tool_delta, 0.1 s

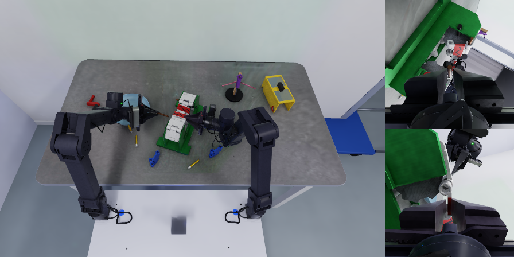R -13 805 549, -96 -1 27, 7 -97 22, 6. L -147 799 564, 93 30 20, 16 -86 49, 7. Camera 928, 2 85 52, 100 -2 0

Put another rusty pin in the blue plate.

R500500500500500500494 L519509476505509481493
